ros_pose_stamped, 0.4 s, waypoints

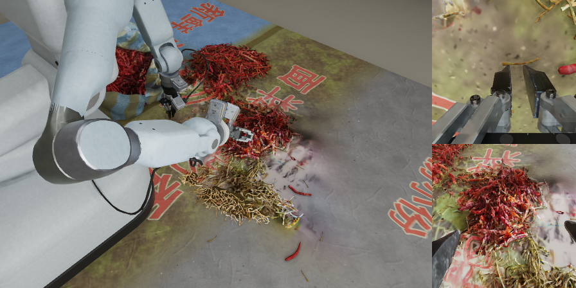R 297 -338 226, 79 21 -58, 26 -97 0, 101. L 334 59 12, 1 11 -99, -99 10 0, 14. Camera -344 -845 990, 51 48 -72, 69 -73 0
right_pose: {position: {x: 0.2970, y: -0.3379, z: 0.2259}, orientation: {x: -0.881, y: -0.117, z: -0.455, w: 0.059}}
right_gripper: {position: 0.1014}
left_pose: {position: {x: 0.3342, y: 0.0593, z: 0.0118}, orientation: {x: -0.669, y: 0.741, z: 0.035, w: 0.040}}
left_gripper: {position: 0.0138}

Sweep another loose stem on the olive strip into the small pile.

left_pose: {position: {x: 0.3283, y: 0.0432, z: 0.0131}, orientation: {x: -0.635, y: 0.772, z: 0.020, w: 0.025}}
left_gripper: {position: 0.0144}
